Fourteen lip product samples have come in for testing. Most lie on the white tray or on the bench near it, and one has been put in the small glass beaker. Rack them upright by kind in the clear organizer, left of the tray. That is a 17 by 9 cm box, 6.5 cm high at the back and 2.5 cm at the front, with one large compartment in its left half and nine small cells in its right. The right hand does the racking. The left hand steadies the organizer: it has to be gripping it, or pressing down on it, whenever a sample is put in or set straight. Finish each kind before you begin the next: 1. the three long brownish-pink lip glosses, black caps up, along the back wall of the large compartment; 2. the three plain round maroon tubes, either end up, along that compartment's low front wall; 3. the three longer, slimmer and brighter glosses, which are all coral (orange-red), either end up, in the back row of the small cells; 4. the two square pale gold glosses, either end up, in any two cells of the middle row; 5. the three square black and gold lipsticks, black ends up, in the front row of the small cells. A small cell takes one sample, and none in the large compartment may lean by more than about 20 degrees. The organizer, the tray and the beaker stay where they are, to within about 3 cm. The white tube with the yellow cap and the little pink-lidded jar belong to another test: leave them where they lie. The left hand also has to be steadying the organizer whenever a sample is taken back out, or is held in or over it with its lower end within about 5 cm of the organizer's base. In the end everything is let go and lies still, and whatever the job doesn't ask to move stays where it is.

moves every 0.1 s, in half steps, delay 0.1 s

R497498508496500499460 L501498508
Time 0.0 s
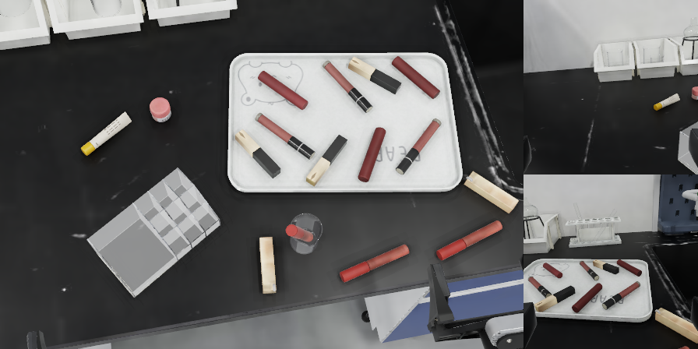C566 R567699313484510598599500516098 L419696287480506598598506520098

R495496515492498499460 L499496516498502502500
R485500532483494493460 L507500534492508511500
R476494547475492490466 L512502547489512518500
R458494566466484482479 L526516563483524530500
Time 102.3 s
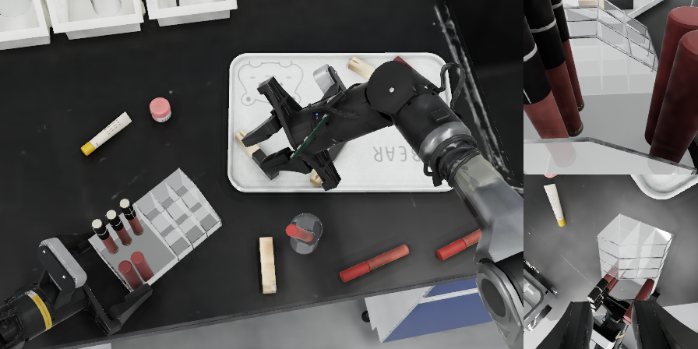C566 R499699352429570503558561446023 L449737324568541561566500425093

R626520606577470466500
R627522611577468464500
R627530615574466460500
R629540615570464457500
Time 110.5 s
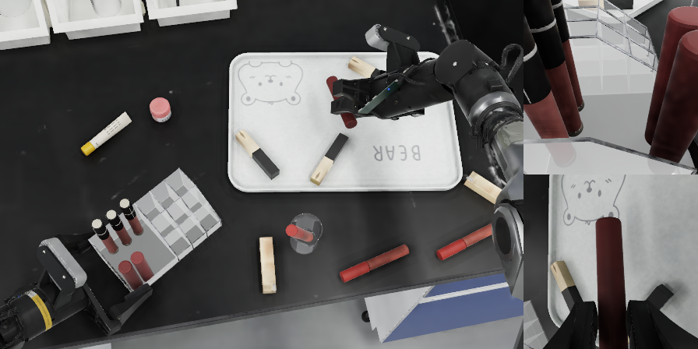C566 R527717376441578520581559508017 L449737324568541561566500425093

R370476395427534534490
R370476395426530532490
R372478393424528530490
R370478391423524526490
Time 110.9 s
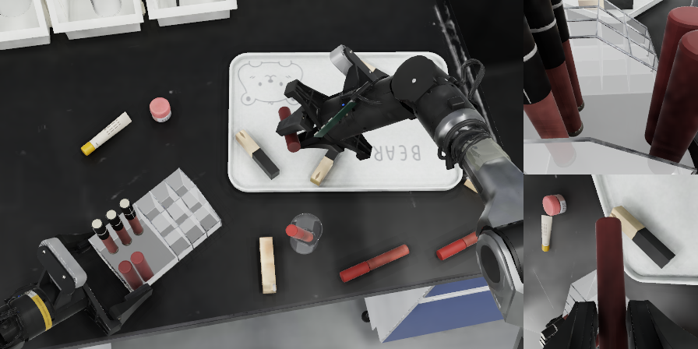C566 R506710361430571508567569471017 L449737324568541561566500425093

R370478391419522523490
R370478391417518521490
R372474391418516519490
R374474396418512515490
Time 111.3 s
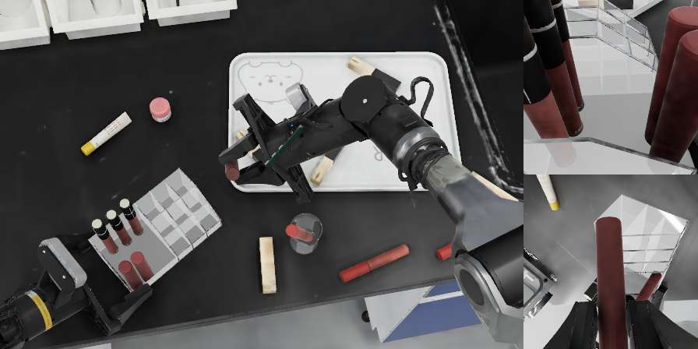C566 R486704346422563493552558438017 L449737324568541561566500425093

R376478396417510512490
R390492406421506509490
R402502417430504506490
R431516440447500503490
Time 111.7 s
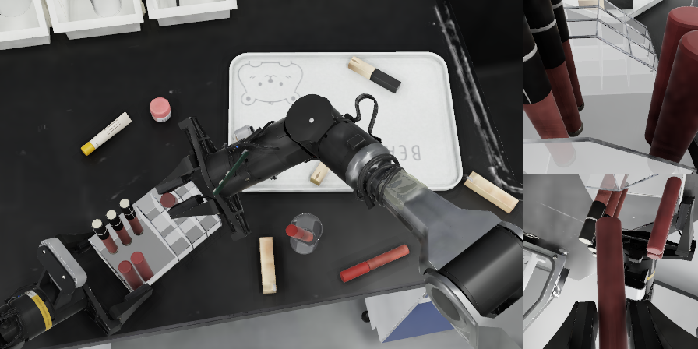C566 R467698331417552479543534416017 L449737324568541561566500425093

R453524456459498501490
R474522473473498502490
R485518481480496501490
R490514484486496502490
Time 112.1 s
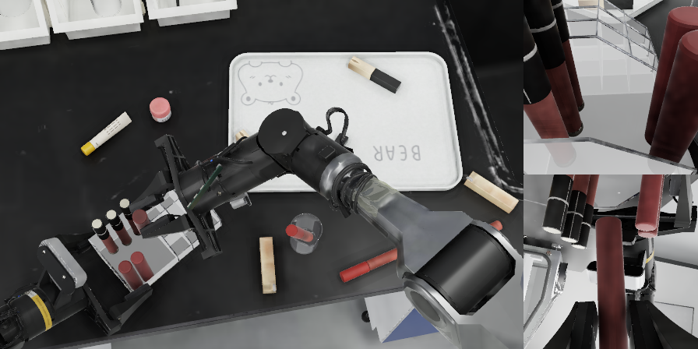C566 R460699326416547473541521411017 L449737324568541561566500425093

R492514487488496500490
R494514487488496500490
R494514485488496500490
R494512487490496500490
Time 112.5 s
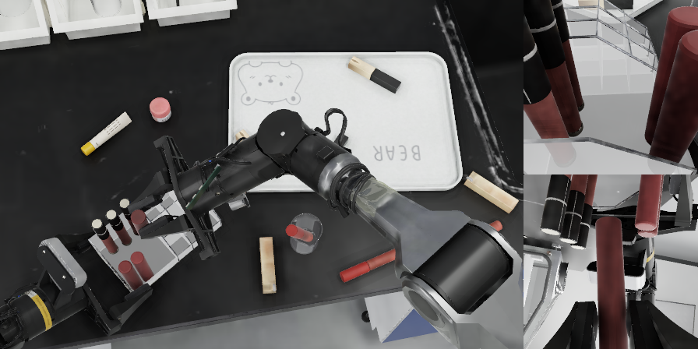C566 R459700326416547472540520411017 L449737324568541561566500425093

R498506489492496501490
R499502492496496501490
R501498496
hold
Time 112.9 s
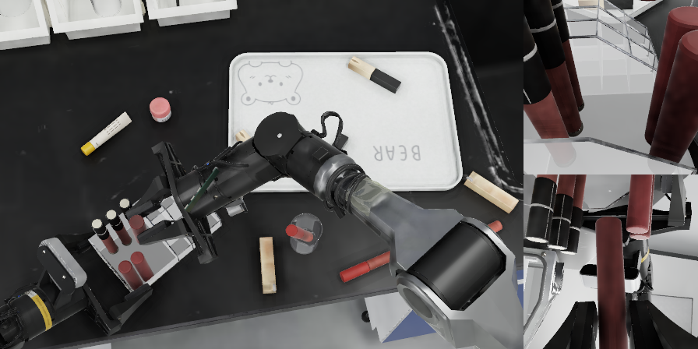C566 R459701325417546469542516411017 L449737324568541561566500425093

hold
hold
hold
R497514504494500497490
R497528506491500492490
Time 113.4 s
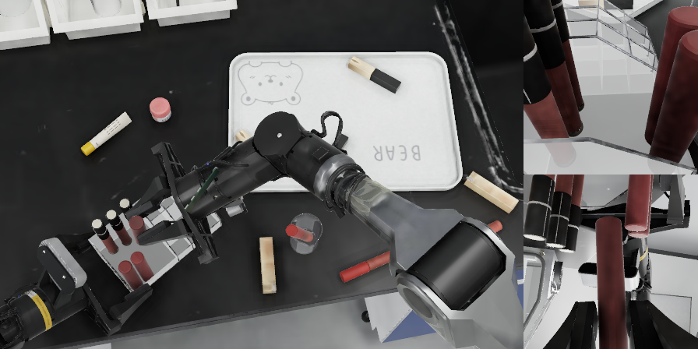C566 R459701324417545469542516411017 L449737324568541561566500425093

R495552507484500487490
R494568509479500482490
R497570506482500485490
R500564502490500488490
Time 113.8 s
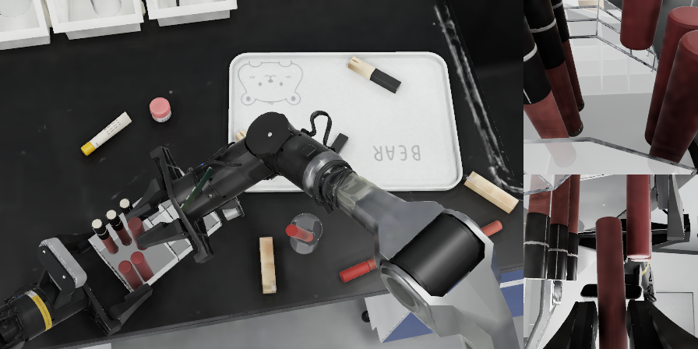C566 R457709326419547465542506410017 L449737324568541561566500425093

R509558497495500493490
R513554494
R512552488
R511550486
